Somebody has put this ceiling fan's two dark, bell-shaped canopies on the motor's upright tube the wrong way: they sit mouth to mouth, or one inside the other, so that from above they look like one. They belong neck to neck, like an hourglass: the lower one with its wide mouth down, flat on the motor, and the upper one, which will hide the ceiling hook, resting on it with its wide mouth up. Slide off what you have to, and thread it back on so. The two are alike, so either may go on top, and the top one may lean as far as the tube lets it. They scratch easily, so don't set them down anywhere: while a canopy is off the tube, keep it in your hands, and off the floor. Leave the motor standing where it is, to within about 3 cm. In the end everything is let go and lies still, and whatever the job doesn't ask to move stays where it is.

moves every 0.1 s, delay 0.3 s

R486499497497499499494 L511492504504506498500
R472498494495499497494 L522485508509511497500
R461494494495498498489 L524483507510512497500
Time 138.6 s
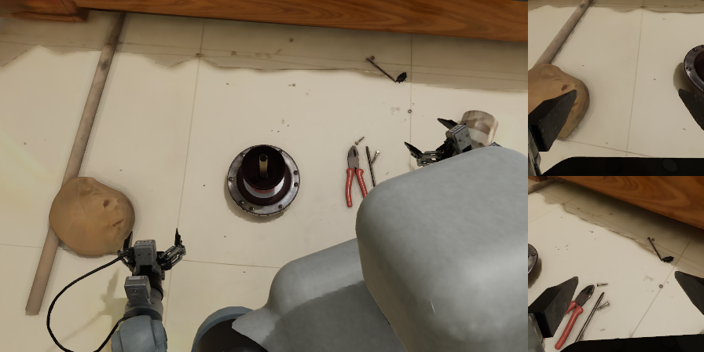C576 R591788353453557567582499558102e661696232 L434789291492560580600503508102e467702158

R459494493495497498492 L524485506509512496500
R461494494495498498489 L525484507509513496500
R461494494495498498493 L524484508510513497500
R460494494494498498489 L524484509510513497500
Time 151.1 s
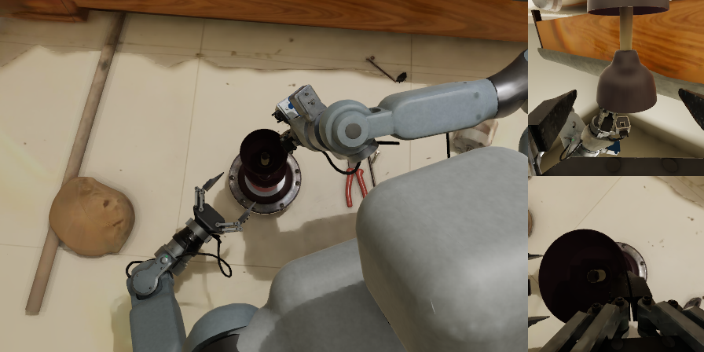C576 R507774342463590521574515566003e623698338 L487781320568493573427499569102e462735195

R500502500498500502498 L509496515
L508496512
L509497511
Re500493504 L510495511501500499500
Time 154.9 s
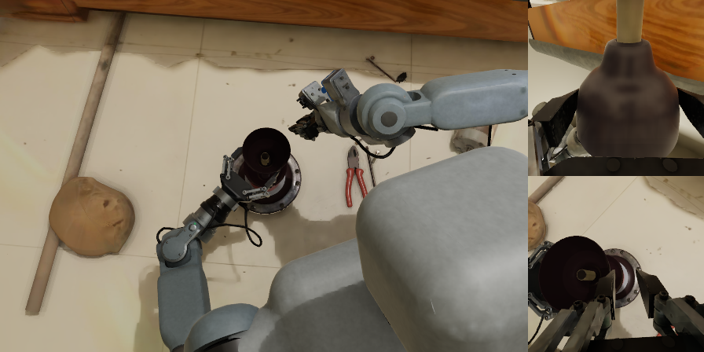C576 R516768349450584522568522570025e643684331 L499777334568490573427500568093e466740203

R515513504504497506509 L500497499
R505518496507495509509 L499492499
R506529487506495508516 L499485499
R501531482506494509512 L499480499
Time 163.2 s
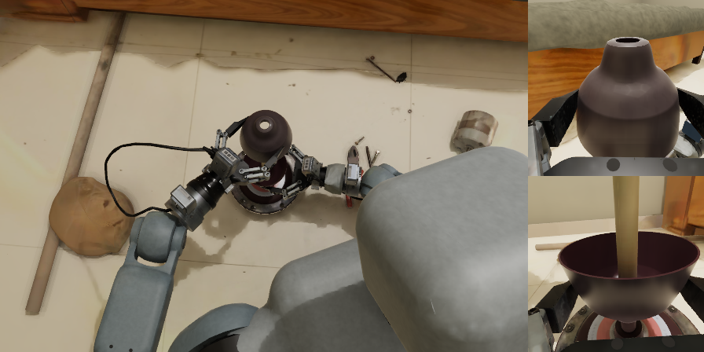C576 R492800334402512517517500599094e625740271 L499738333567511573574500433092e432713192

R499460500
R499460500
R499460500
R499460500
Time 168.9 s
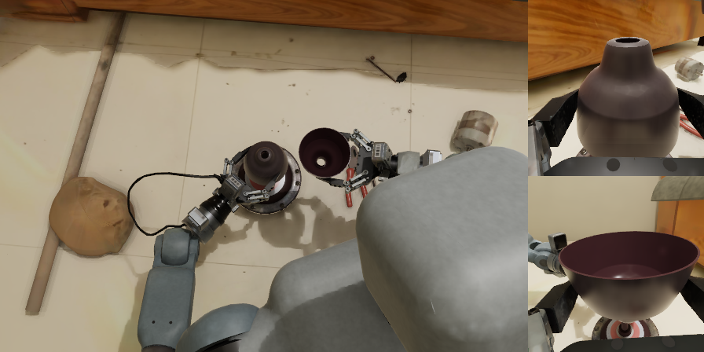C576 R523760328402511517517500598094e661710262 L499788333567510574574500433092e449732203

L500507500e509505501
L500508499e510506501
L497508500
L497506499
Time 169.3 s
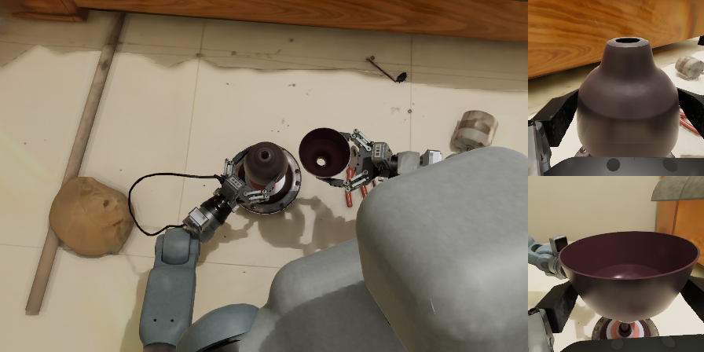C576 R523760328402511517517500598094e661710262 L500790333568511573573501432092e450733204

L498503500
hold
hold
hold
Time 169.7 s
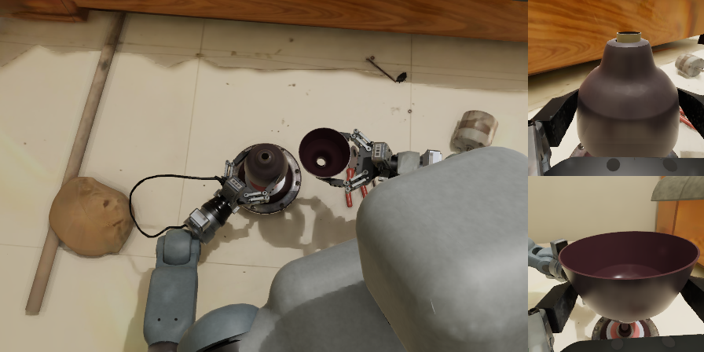C576 R523760328402511517517500598094e661710262 L499792333567511573574500432092e452735204

hold
L500505499
L500510499
L500521499
L501529499
L500534499
L499533499e518512517
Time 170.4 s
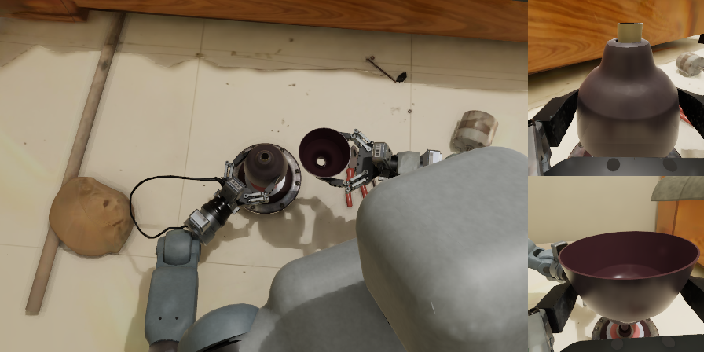C576 R523760328402511517517500598094e661710262 L499797333567510573574501433092e454737207

L498522499e516509510
L497518501
L498518501
L499518500
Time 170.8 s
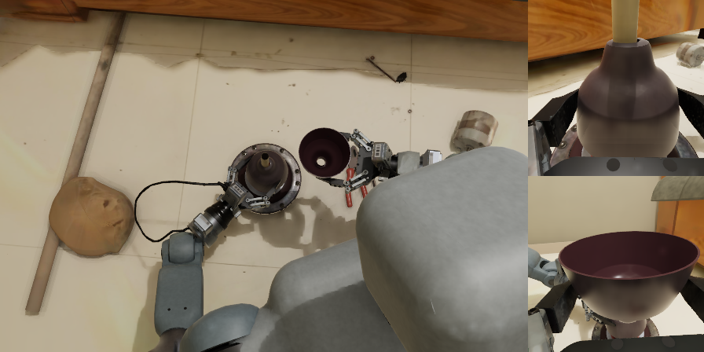C576 R523760328402511517517500598094e661710262 L500807332567510573574500432092e458740212

L500515499
L499509499
L500507499e510504504
L500508500e511504505
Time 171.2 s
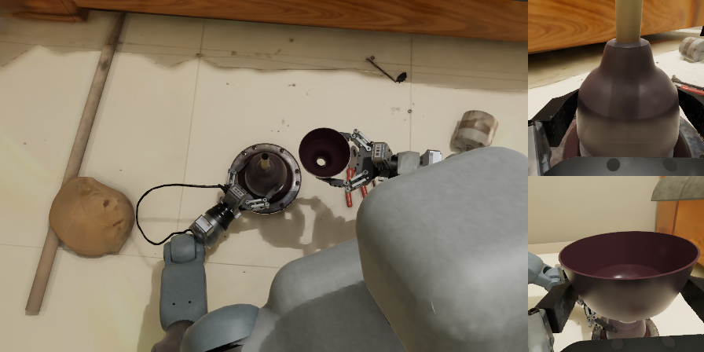C576 R523760328402511517517500598094e661710262 L499813333567510574574500433092e462742216

L498508501
L497509500
L499505500
L500504500
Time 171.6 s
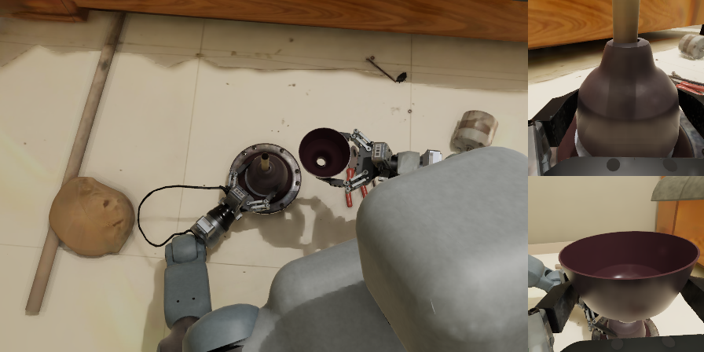C576 R523760328402511517517500598094e661710262 L500816333567510573574500432092e464743218

L500505500
L500504500
L500502500
hold
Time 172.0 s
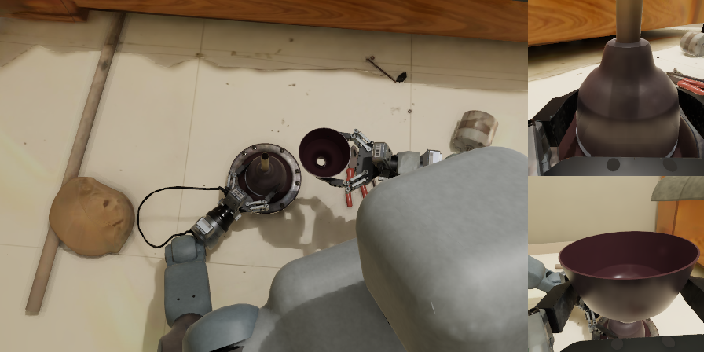C576 R523760328402511517517500598094e661710262 L499818333567510574574500433092e464744220

hold
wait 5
L500501499500500500514
L500501499500500500511
L500500499500500500508
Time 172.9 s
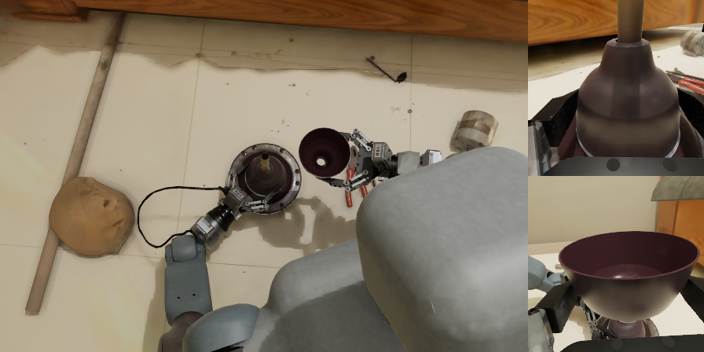C576 R523760328402511517517500598094e661710262 L499818333567510574574500433092e464744221

hold
hold
hold
hold
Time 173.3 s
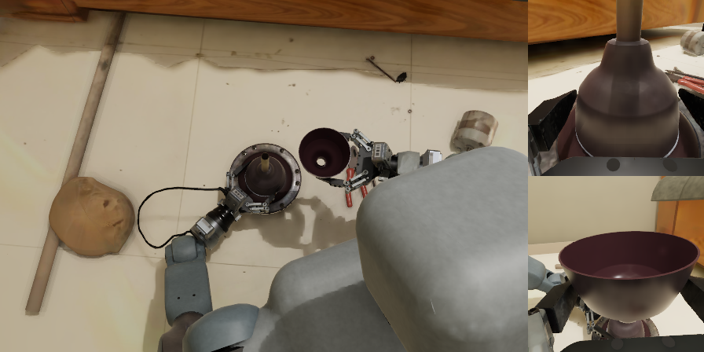C576 R523760328402511517517500598094e660711262 L499818333567511573574500433101e464743219

R485501503 L492496492
R471501505 L484492483
R474500506 L484494484
R474501507 L486489485
R469504508 L486481484501500499500
R473501506 L486484486e503496482
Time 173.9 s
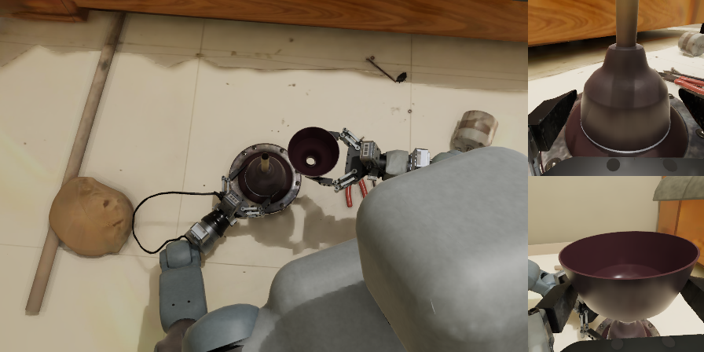C576 R514760329402511517517500599094e655717263 L494816327567511573574500433101e462742214

R475502506 L490480489501500499500e507497482
R472504507 L489470491503499497500
R473502506 L488470490503499498500
R478503506 L489471489502500499500
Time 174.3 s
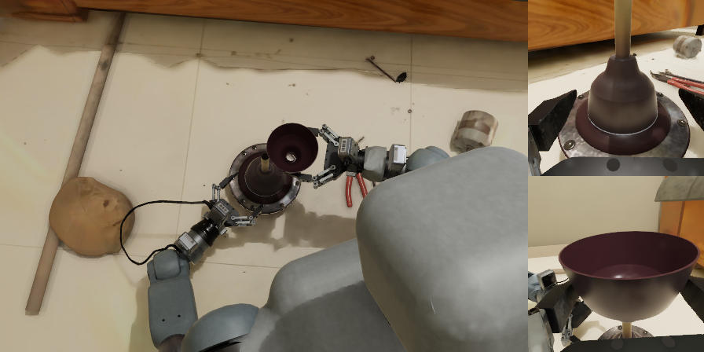C576 R504761331402511517517500599094e649724264 L491809322567509573574500432101e460739207

R482505505 L491470489502500498500
R485505504 L491472491e506495483
R491504503 L495484494e512500490
R497504502 L494485497502499499500
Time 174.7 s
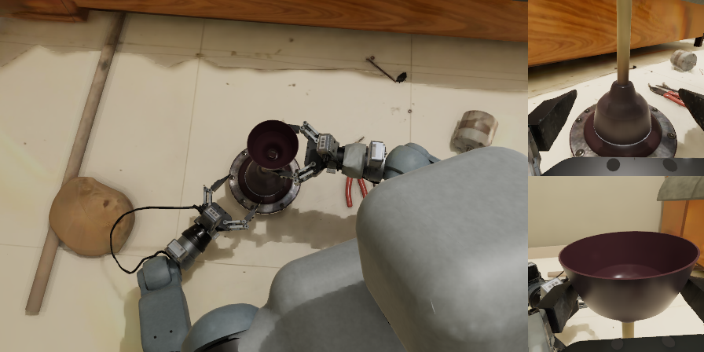C576 R493762333402511517517500599094e641730266 L485796317567504574574500433101e460736199

R500505501 L494485495
R500505501 L494487495501500499500
R500504501 L495489496
R500503501 L497491497e506500496
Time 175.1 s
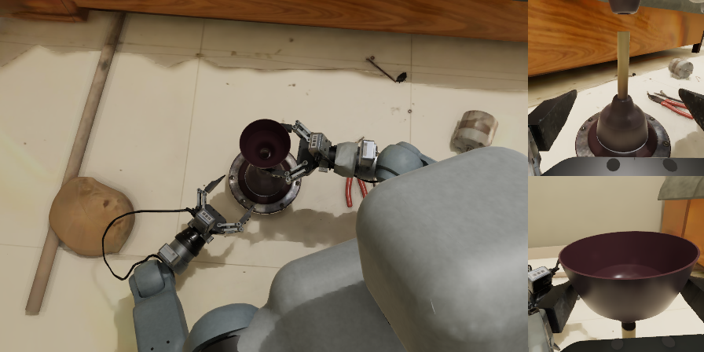C576 R492763333402511517517500599094e639732267 L484791315567502574574500433101e462735195

R500503501 L497492497e508501497
R500503501 L496492498501500500500
R500503500 L496493498501500500500
R500503500 L497493498
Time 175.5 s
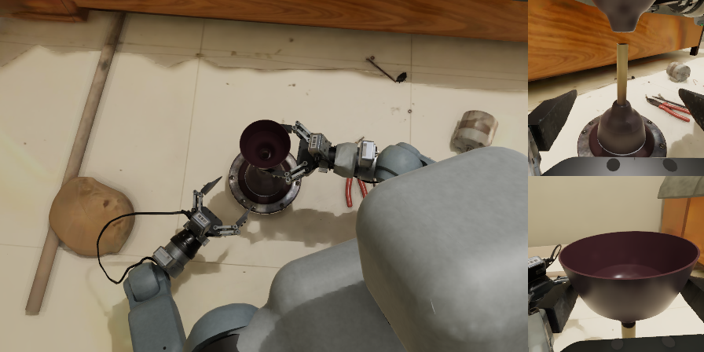C576 R492763334402511517517500599094e639732267 L482786314567501574574500433101e462734193

R500502500 L498495498
R500502500 L498498499
hold
hold
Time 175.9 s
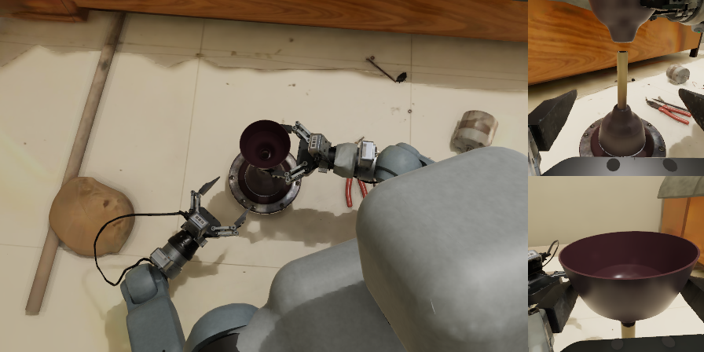C576 R492764334402511517517500599094e639732267 L482784313568501574574500432101e462733192

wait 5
R500503501
R500506501
R500507501
R500506501
R500505500
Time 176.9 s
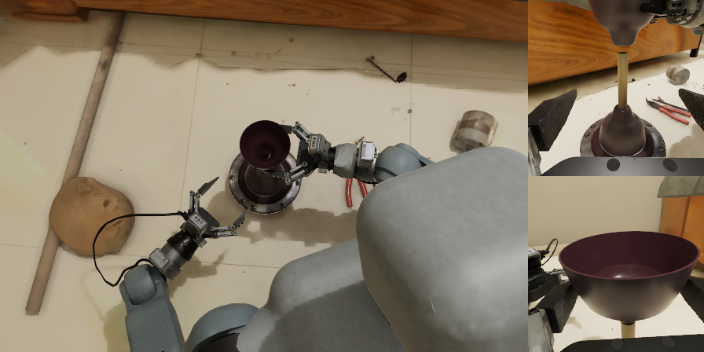C576 R492765334402511517517500598094e638733267 L481784313567501574574500433101e462733191

R500505499
R500504499
R500504500
R499504500
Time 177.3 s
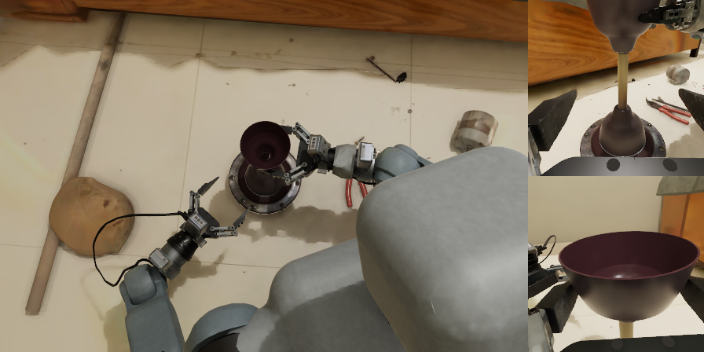C576 R492768334402511517518500598094e638733267 L481784313567501574574500433101e462733191

R499505500
R500503499
hold
hold
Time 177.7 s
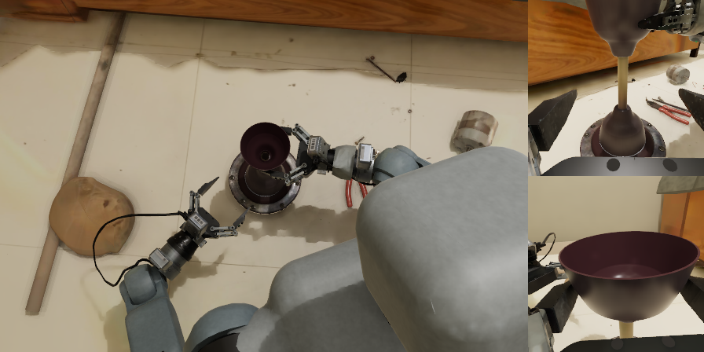C576 R492770334402511517518500598094e637734267 L481784313567501574574500433101e462733191

hold
R500505499
R500510500
R500521500
R500528500
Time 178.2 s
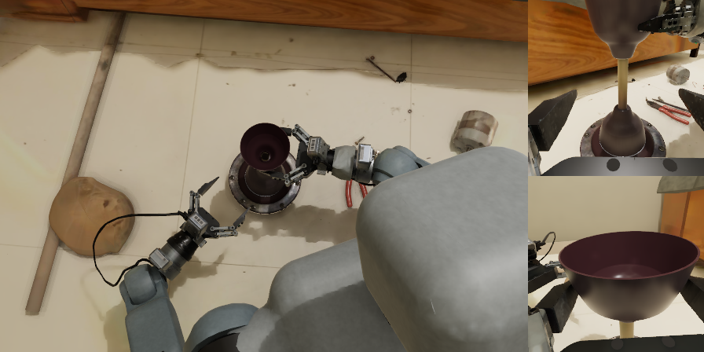C576 R492770334402511517517500598094e636734267 L481784313567501574574500433101e462733191

R500534500
R500532501
R500521501
R501517501
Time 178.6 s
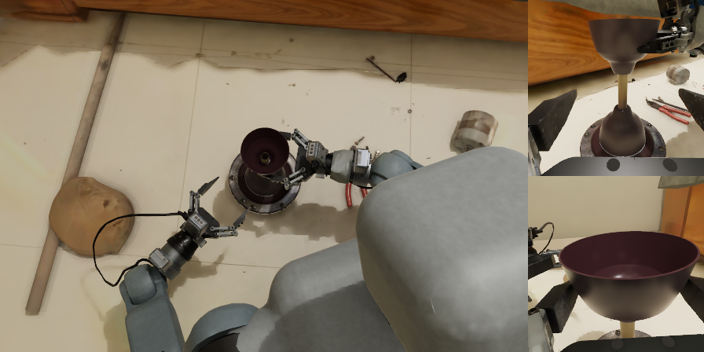C576 R492781334402511517517500599094e633736267 L481784313567501574574500433101e462733191

R500516501
R500518500
R500514500
R500508500
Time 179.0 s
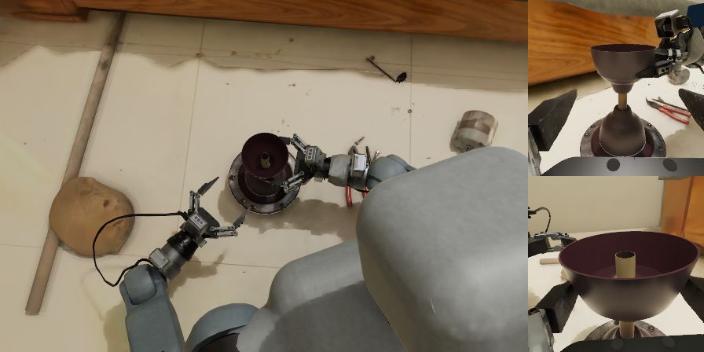C576 R492788334402511517517500598094e630738268 L481784313567501574574500433101e462733191

R500506501
R500507500
R500508500
R499508500
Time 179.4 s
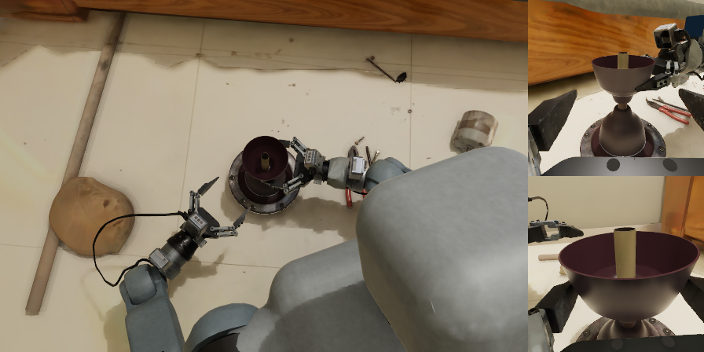C576 R492792334402511517517500598094e628739268 L481784313567501574574500433101e462733191

R499505501
R500504500
R500504500
R500503500
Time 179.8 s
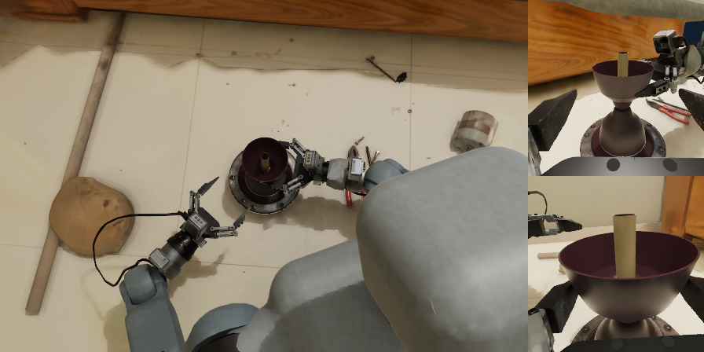C576 R492795334402511517517500598094e627739268 L481784313567501574574500433101e462733191

hold
Re497501496
Re497501496
hold
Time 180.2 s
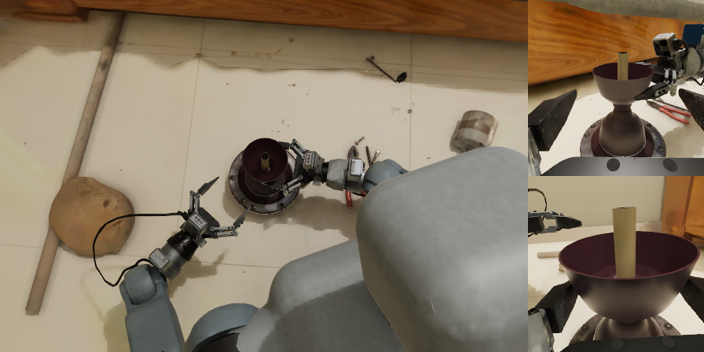C576 R492795334402511517517500598094e626740268 L481784313567501574574500433101e462733191

hold
hold
R500501501500500500514
R500501500500500500509
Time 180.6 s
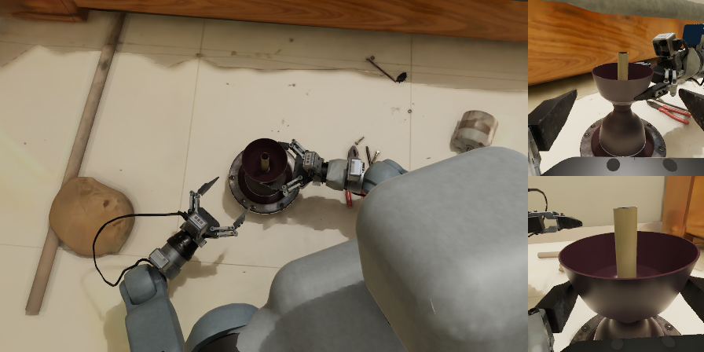C576 R492795334402511517517500599094e626740268 L481784313567501574574500433101e462733191

R500500500500500500507
hold
hold
hold
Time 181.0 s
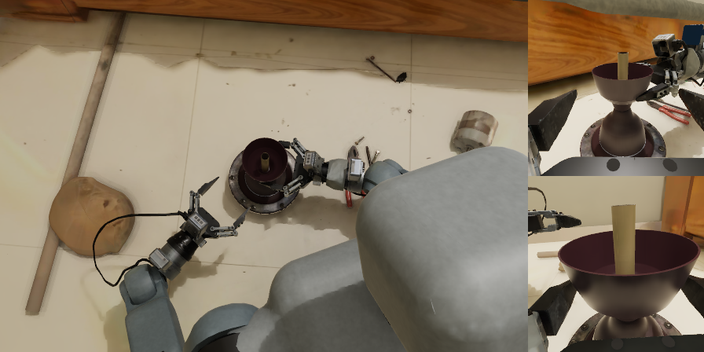C576 R492796334402511517517500598101e626740268 L481784313567501574574500433101e462733191

hold
R513501497
R527503495
R534500494500501497500
R533494494499500495500
R531479494499500492500
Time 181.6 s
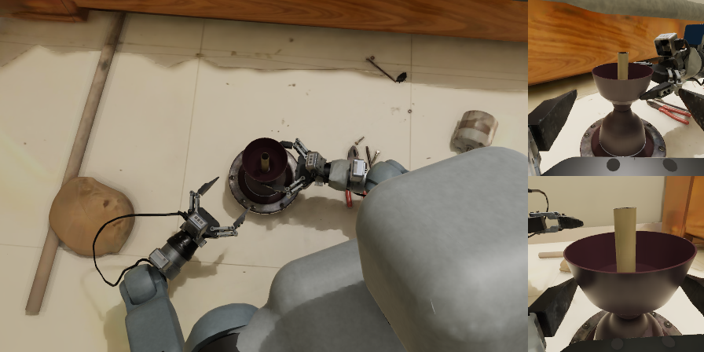C576 R499796332402512517517500599101e631737266 L481784313567501574574500433101e462733191

R531469495498500488500
R529461494498500488500
R527459493499500488500e540461496
R515474494500499494500
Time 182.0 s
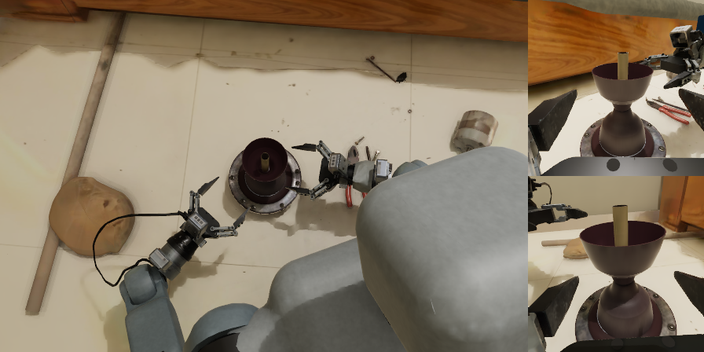C576 R513790330405527517518501598101e645727264 L481784313567501574574500433101e462733191

R502486498
hold
hold
hold
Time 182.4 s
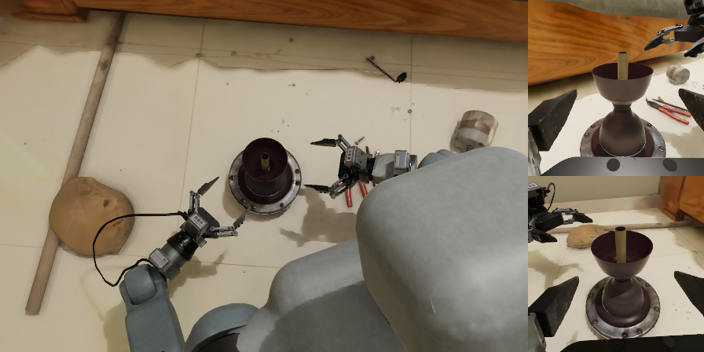C576 R518782329408535516517500599101e654718263 L481784313567501574574500433101e462733191

hold
hold
hold
hold
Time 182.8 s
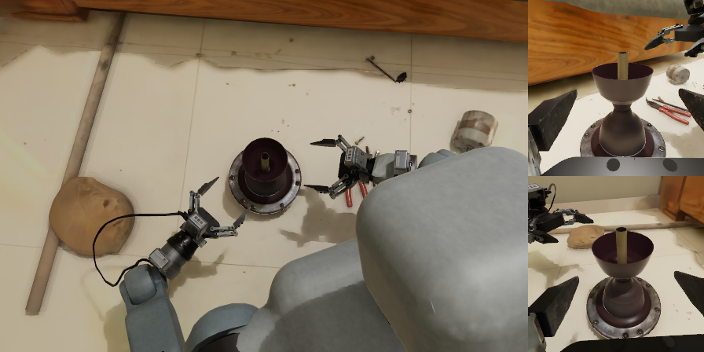C576 R518782329408534516517500599101e654718263 L481784313567501574574500433101e462733191

hold
hold
hold
hold
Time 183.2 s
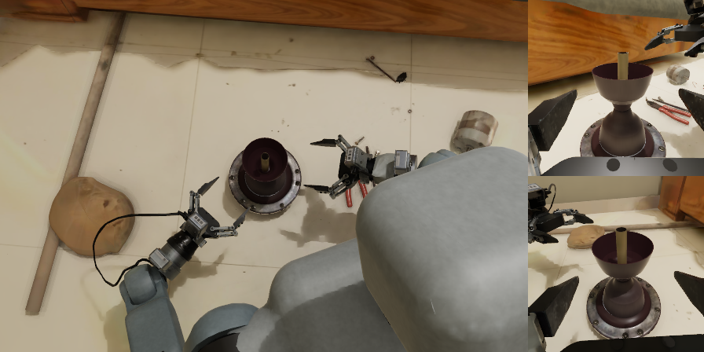C576 R518782329408534516517500599101e654718263 L481784313567501574574500433101e462733191

hold
hold
hold
hold
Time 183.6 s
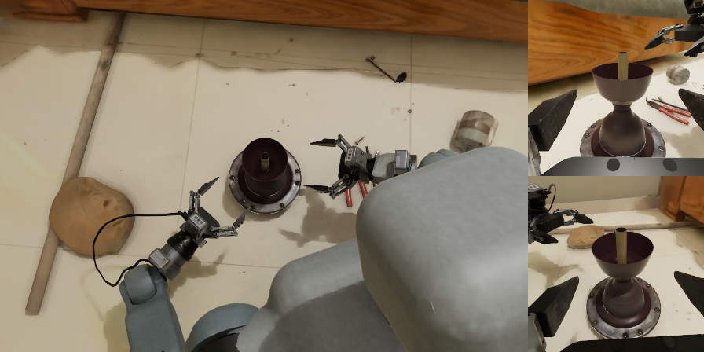C576 R518782329407534516517500599101e654718263 L481784313567501574574500433101e462733191

done
